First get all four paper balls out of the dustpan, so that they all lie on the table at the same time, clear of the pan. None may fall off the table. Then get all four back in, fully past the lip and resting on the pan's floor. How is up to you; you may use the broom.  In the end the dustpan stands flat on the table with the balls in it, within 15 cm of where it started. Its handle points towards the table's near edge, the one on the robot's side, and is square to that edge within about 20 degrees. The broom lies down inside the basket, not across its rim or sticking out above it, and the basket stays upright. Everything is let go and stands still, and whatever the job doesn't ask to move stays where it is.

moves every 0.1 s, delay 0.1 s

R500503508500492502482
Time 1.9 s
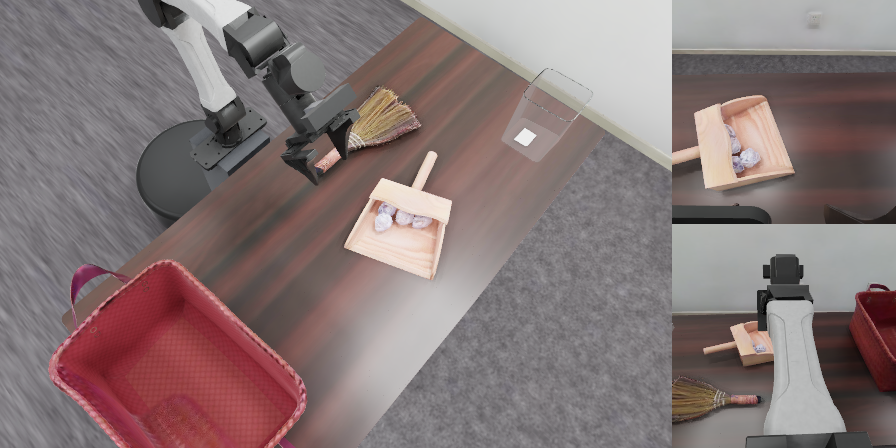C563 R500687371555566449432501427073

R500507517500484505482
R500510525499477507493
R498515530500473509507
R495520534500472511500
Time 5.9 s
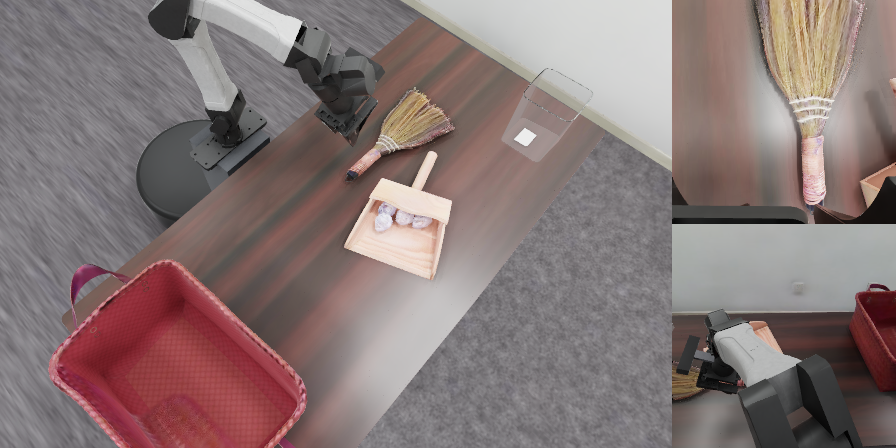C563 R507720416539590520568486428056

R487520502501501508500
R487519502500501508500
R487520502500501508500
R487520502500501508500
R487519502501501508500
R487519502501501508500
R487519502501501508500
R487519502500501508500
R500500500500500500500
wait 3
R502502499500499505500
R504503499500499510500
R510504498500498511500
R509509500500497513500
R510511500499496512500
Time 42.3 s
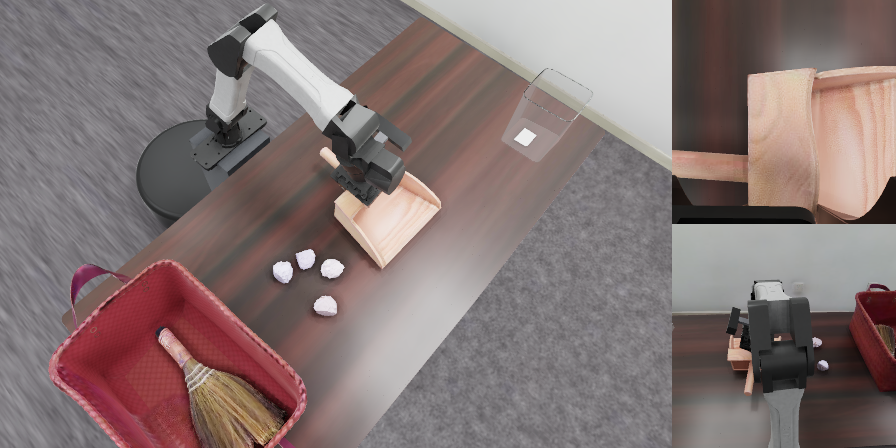C563 R514724379525593528573501431053

R504509502500494499490
R503510503500494500490
R502510503500495500490
R501509504501495500490
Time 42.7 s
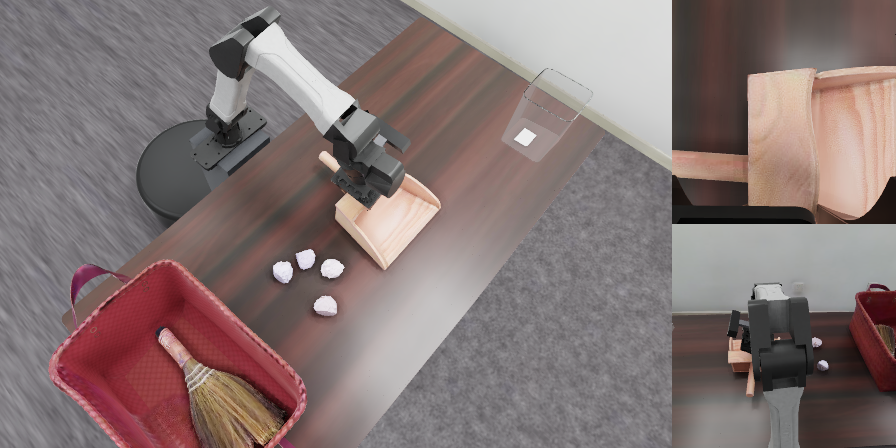C563 R514727379524593528575501434053

R501506504501498500490
R501504505502500501490
R501504505
R501504504
R501504504
R501504504
R501504504
R501504504
R501504504
R501504504
R501504504
R501504504
R501504504
R501504504
R501504504
R502502506503500500522
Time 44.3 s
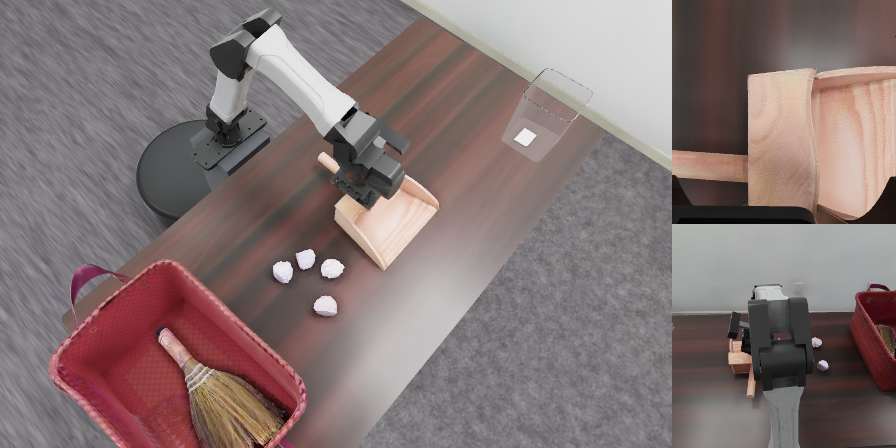C563 R514727379524593528575501434053

R503501509504500499522
R503499510505500499521
R503493509504500498500
R496487509504500499500
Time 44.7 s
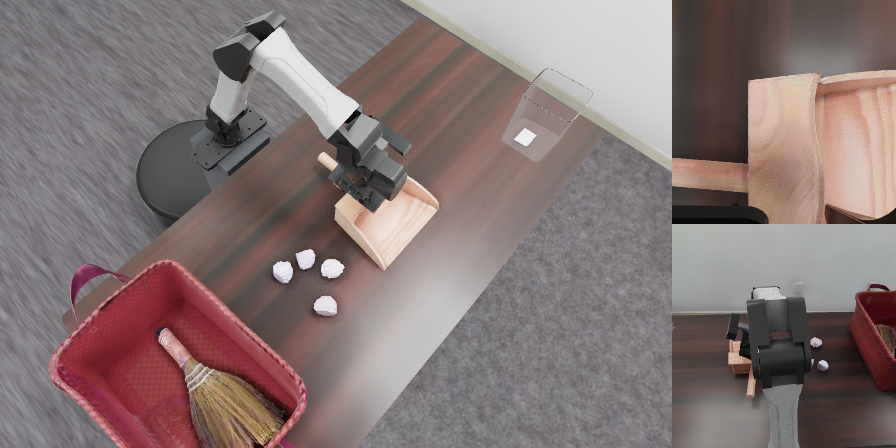C563 R514729381523592531575504434075

R490484511505500502500
R492472509504500501500
R497459504501501498500
R502448497498504494500
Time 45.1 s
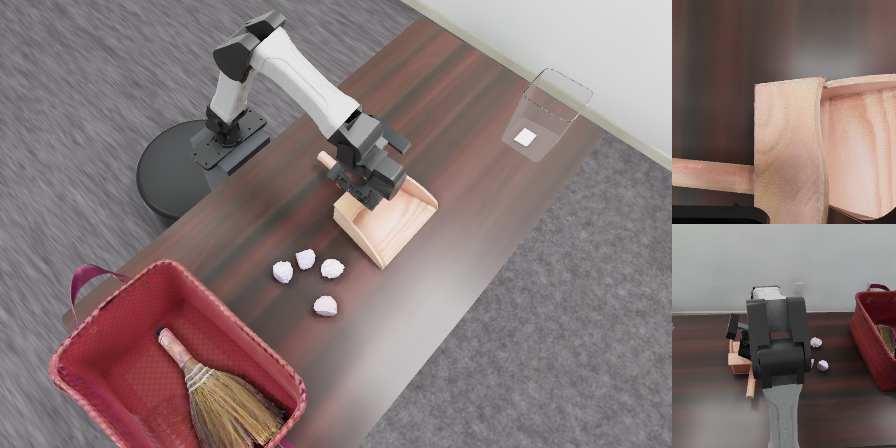C563 R513727382521592534574508434074

R503442492496506492500
R501445485495511491483
R499447480493516490483
R493459476493521492495
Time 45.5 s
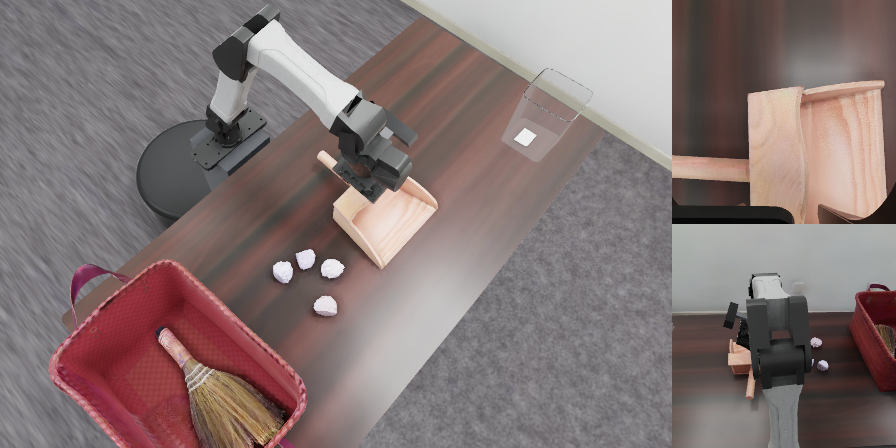C563 R516718380526592530570503428051

R489470473494524494506
R488479471494526496500
R485484471494527498500
R484485473494528498500
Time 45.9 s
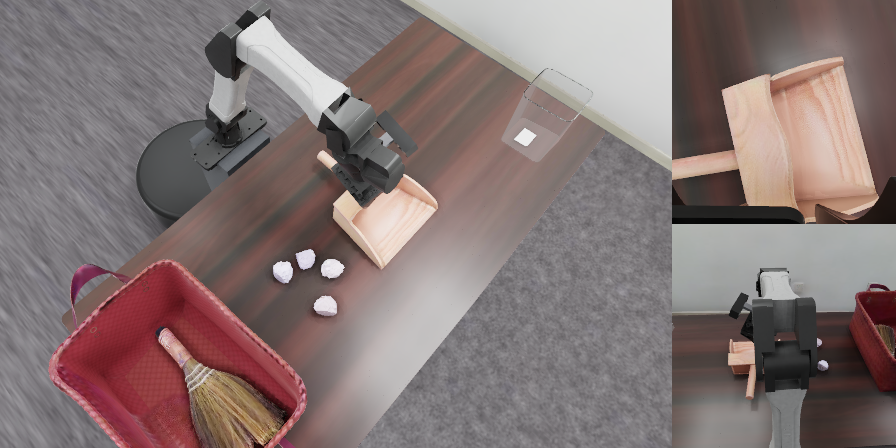C563 R514716374533592522551503414058

R483484474494529498500
R485481473494529497500
R486479472494529496500
R486480472494529496500
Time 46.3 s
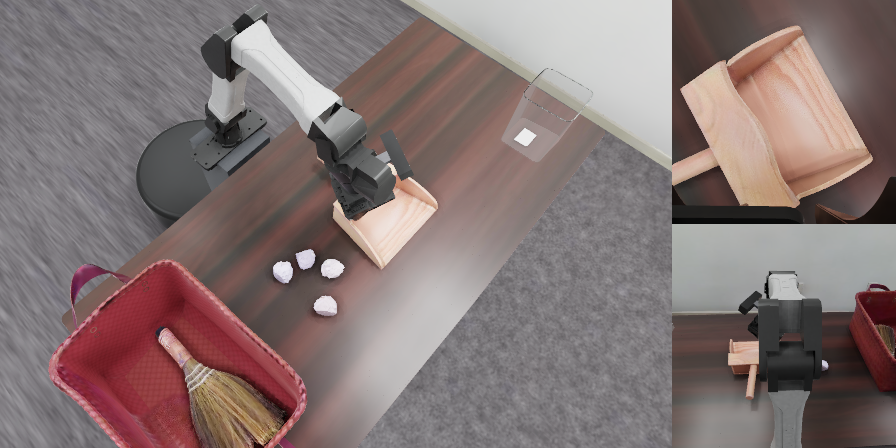C563 R510717368535593514527504404058

R485480473494529496500
R484481474494529497500
R484480474493529497500
R485480474493529497500
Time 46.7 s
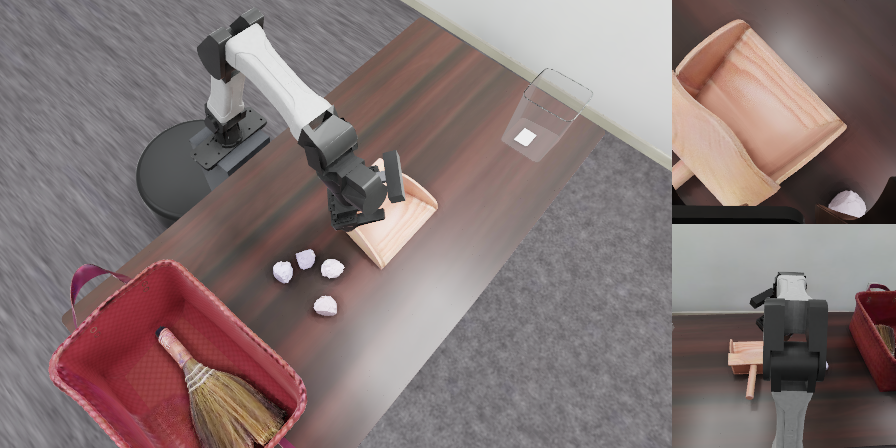C563 R508718362537593504500504400058

R485481475494529497500
R485481476494530497500
R484483476494530498500
R484486477495530498500
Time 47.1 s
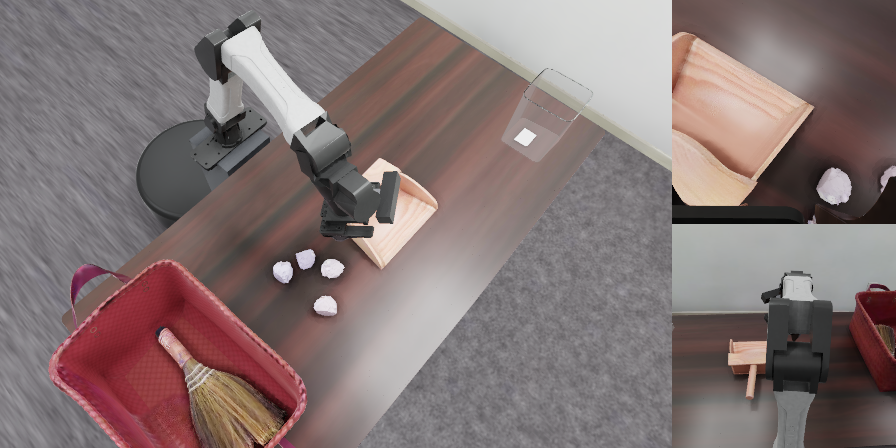C563 R505718357536593493474503404058

R484488477495530499500
R485490477496529499500
R486493476496529499500
R489493474496526498500
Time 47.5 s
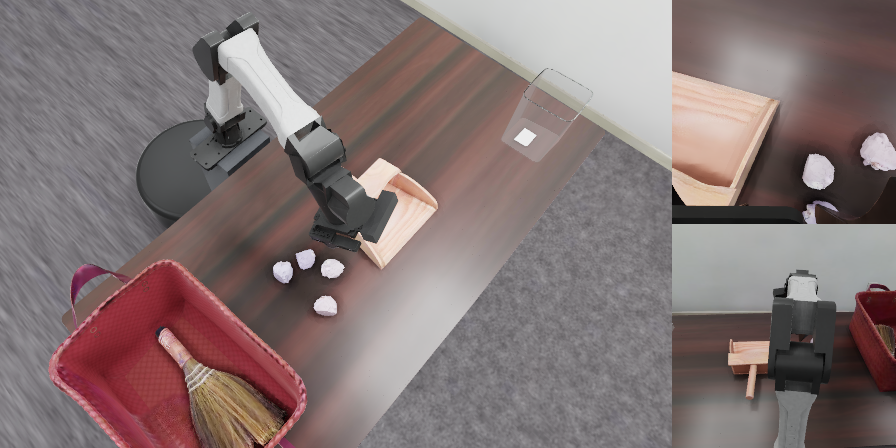C563 R503718352533593484449503414058

R492493470495524497500
R490501474496518499500
R489504478496513500500
R488504481496508500500
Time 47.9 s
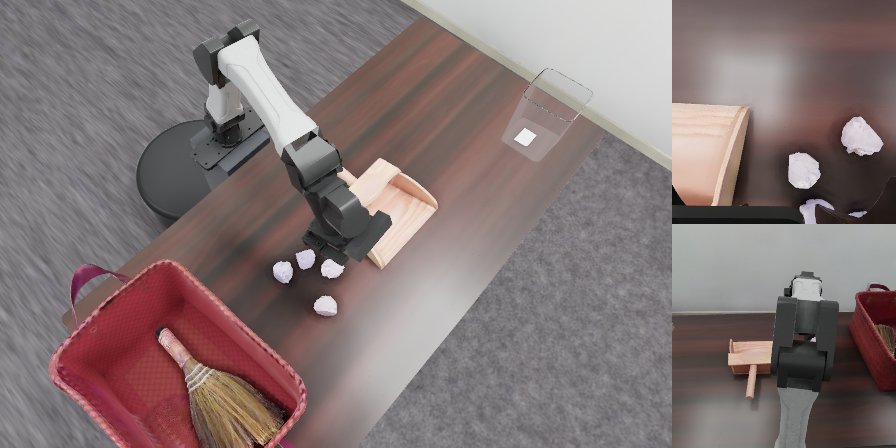C563 R501721347529593479435503424058

R487504485497506501500
R487503489498505501500
R487505491499504502500
R487505492499504502500
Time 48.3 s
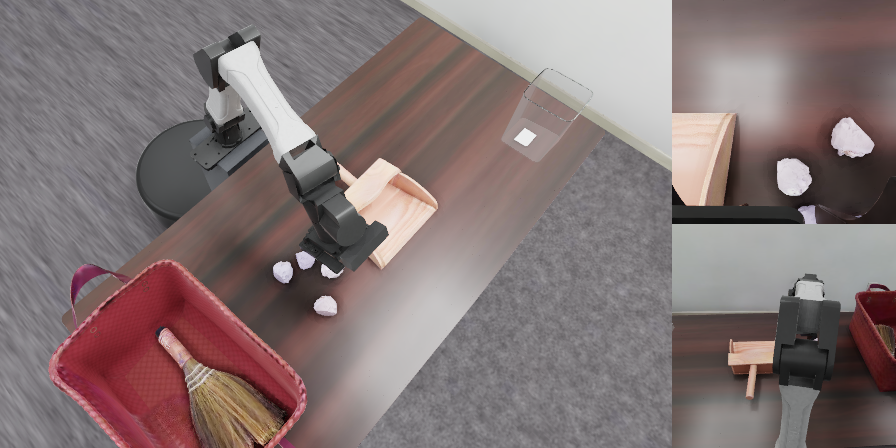C563 R500723345529593477432503426058

R486505491498503502500
R486503492498503502500
R490501494498502501500
R495498496
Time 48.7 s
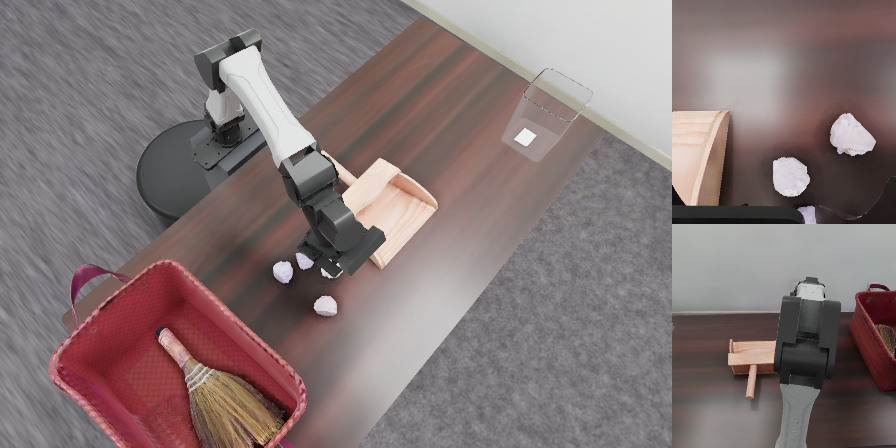C563 R499725345528593478431503427058

R496497496497500501500
R495497496
R494497496
R493497496
R493497496
R493497496
R493496496
R493496496
R493496496
R493496496
R493496496
R494496496
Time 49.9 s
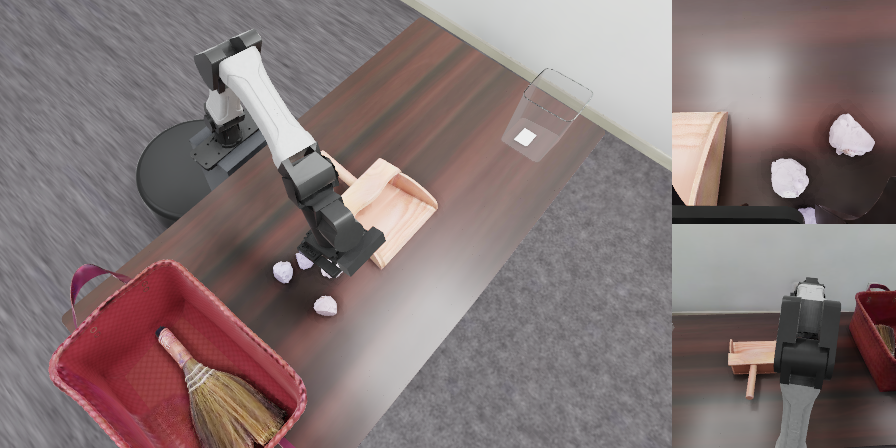C563 R499726345527593477431503428058

R496496497
R498495498
R498495498
R498495498
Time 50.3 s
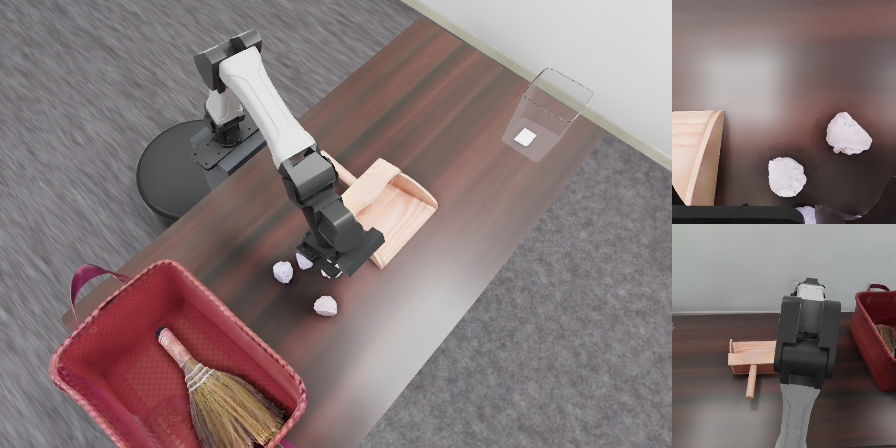C563 R498726345526594477431501428058

R498495498
R498495498
R499495498
R499495498
R499495498
R499495499
R499495499
R501504493498500498500
R504513487496501497500
R503522486497501498500
R502530487
R501532490500500500500
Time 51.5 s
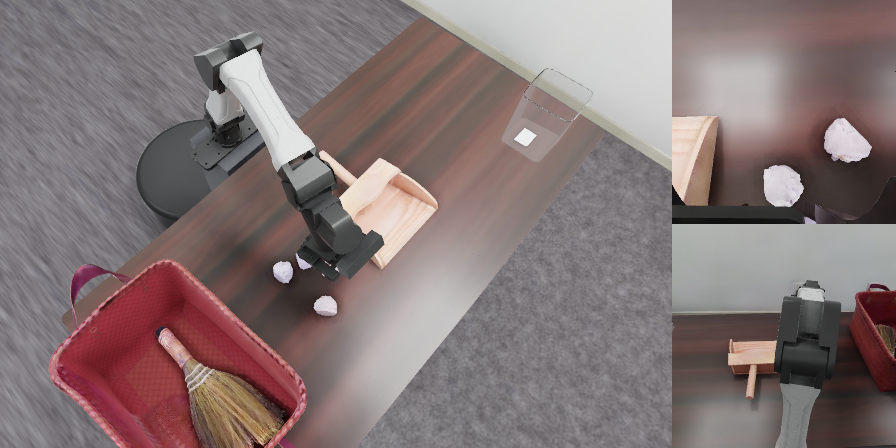C563 R499729343528592474431501428058

R499532493502500502500
R499524495
R499517496501499501500
R499511496500499500495
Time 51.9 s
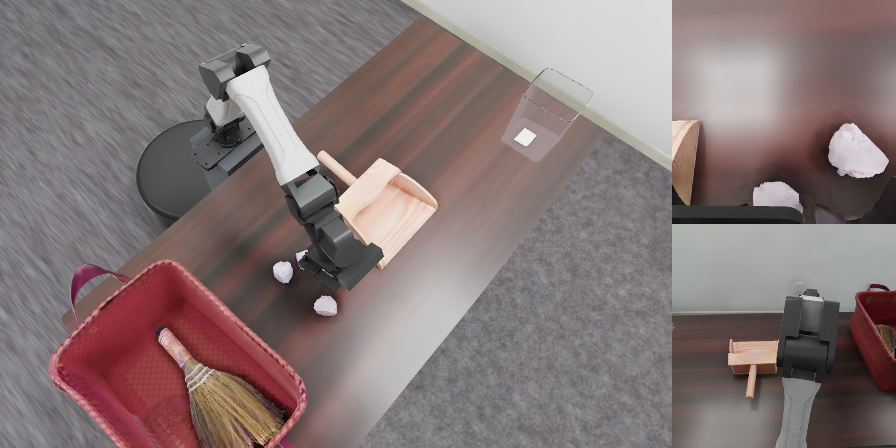C563 R499737342527593475431501428058

R499508497500499500495
R498508498501499501490
R498507499502500501490
R498507500502500501490
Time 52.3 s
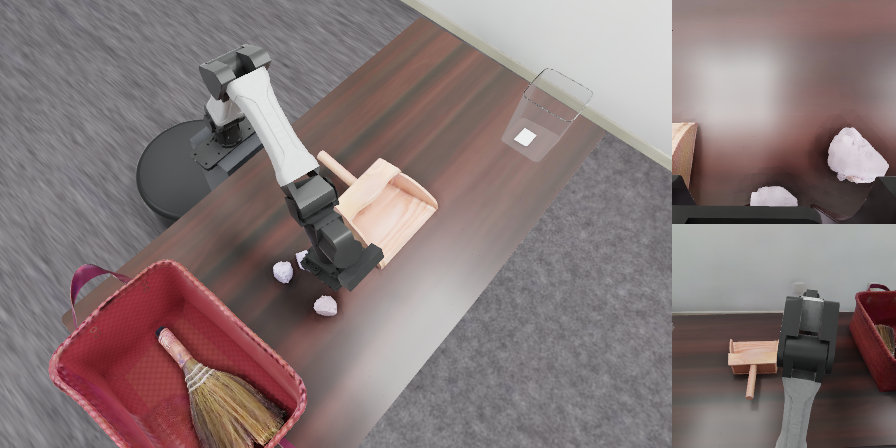C563 R499737341527593474432500427038

R498507500502500501490
R498507500502500501490
R498507500502500501490
R498507500502500501495
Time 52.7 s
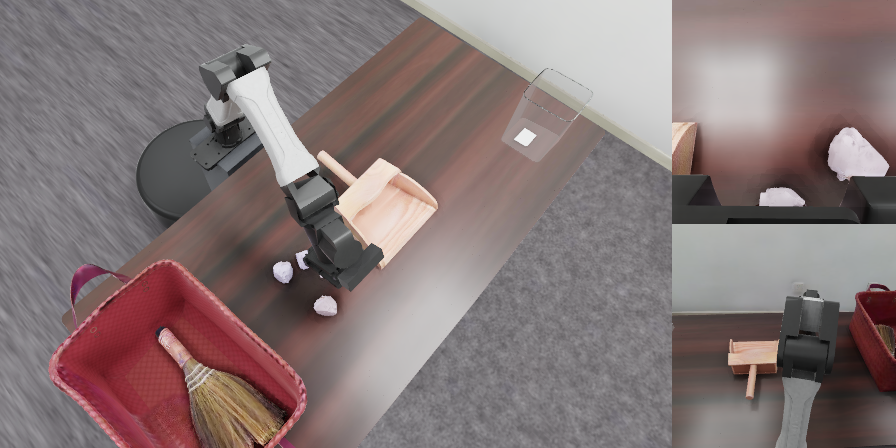C563 R499737341527593474432500427032

R498507500502500501495
R497493501502500501495
R496479503502501501505
R496465505
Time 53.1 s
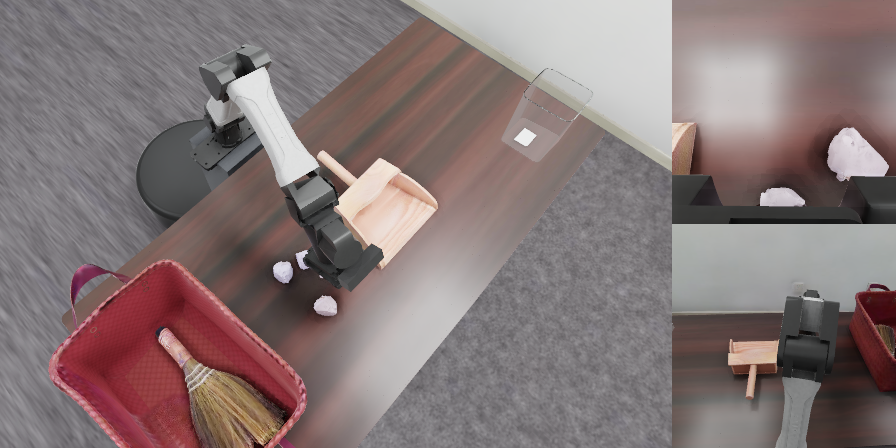C563 R498737341527593475431500427031

R498453505
R505445507499502499500
R509441512498503498500
R515442519497503497500
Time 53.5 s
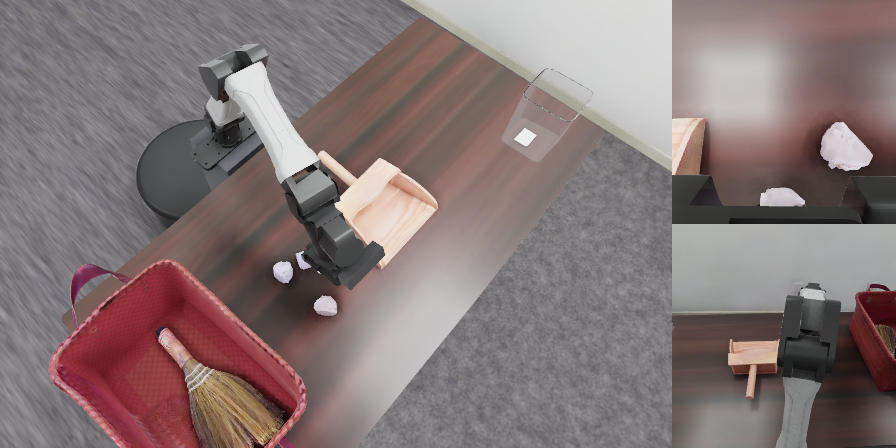C563 R498729341525594477431501428031

R520443525497502497500
R526448530497501497500
R528453532497502497500
R527460533497503497500
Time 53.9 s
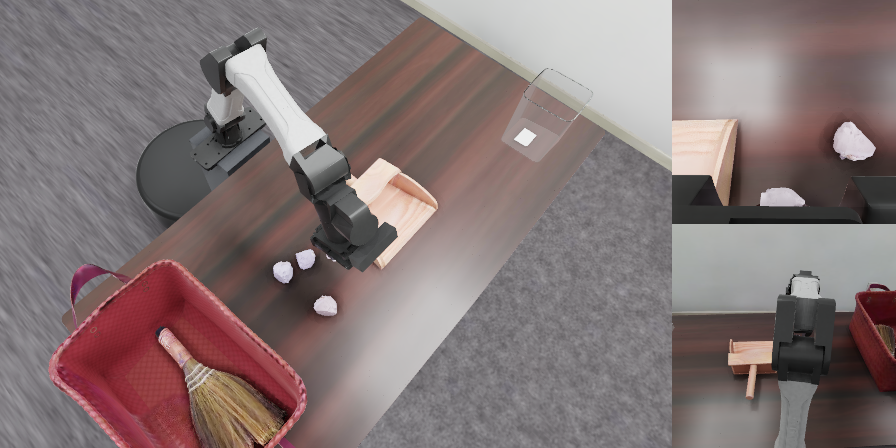C563 R505720347525594476431500427031

R526464534498503497500
R527470534498503497500
R528473534498503497500
R528479535499503498500
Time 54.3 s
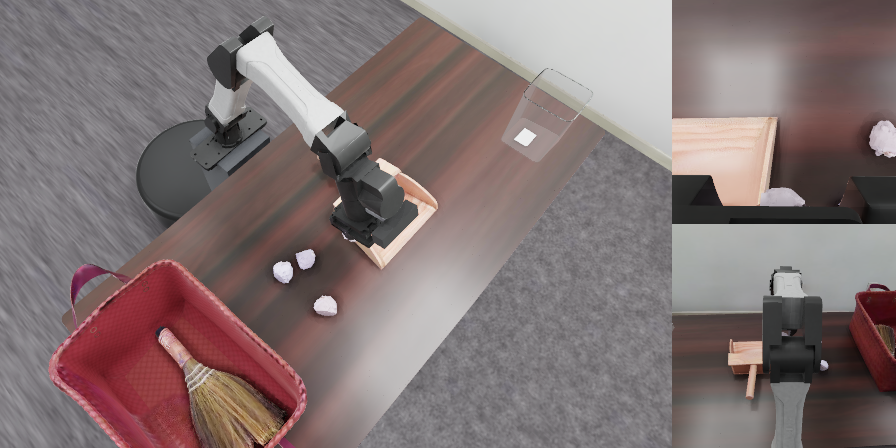C563 R514718357524594478432500427031

R528485534500503499500
R528488533500503499500
R529493533501503500500
R529497532501503501500
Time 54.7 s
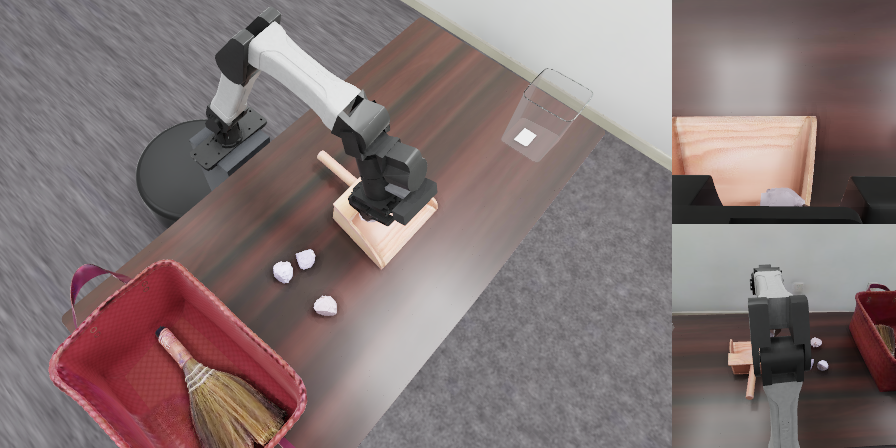C563 R521717366524594478432500427031

R530499532501502500500
R529501528
R529502523501502497500
R525509516502502497500
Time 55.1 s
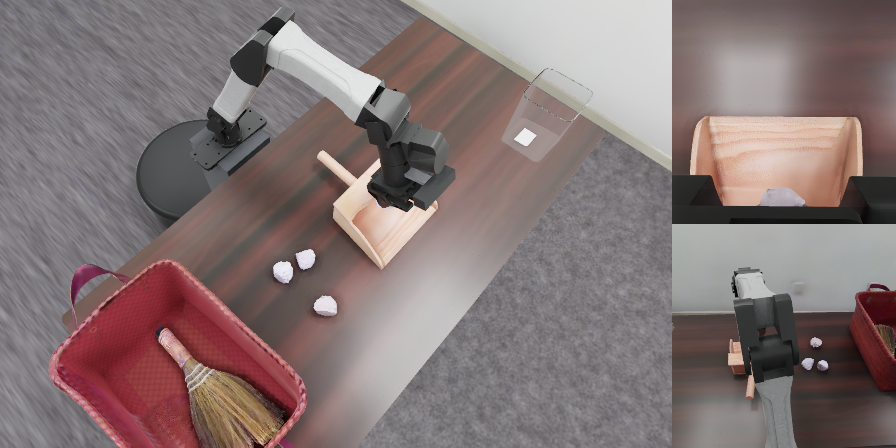C563 R530720375523595479433500426031

R520517512503502497500
R515520509504502498500
R510520509505502498500
R505519511506501499500
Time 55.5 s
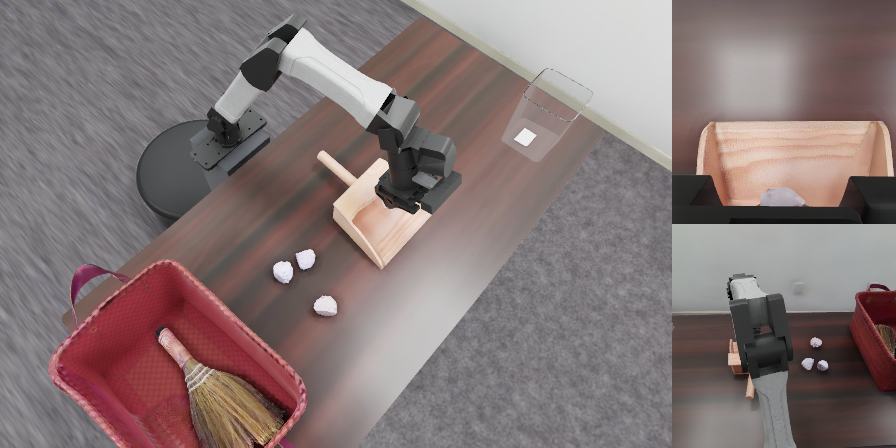C563 R534727376521596481432501427031

R503516512506501499500
R504513511505501499500
R505511509503500499500
R506510509503500500500
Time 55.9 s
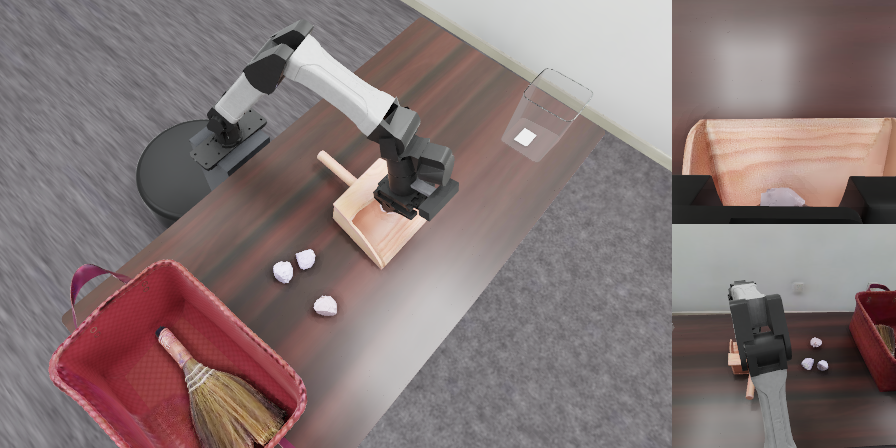C563 R533732377519597484432501427031

R505510508
R504509508502500500500
R504507508501500500500
R504507508500500501500
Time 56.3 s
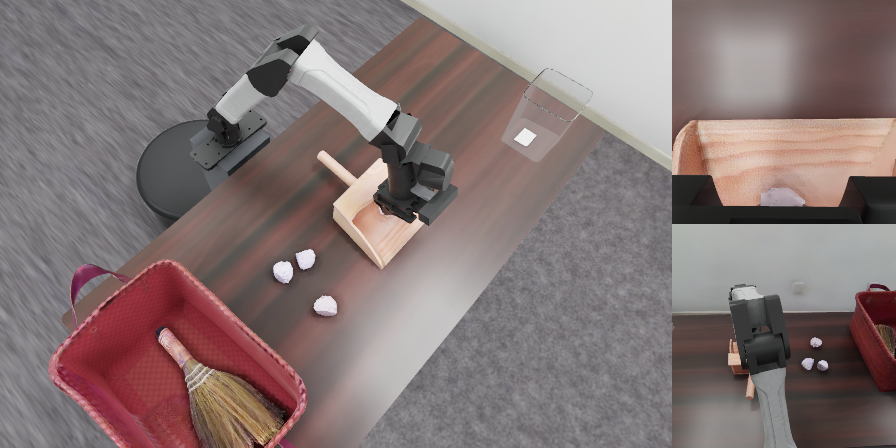C563 R532735377517597485432500427031

R504506508
R504504508
R504501507
R505501508
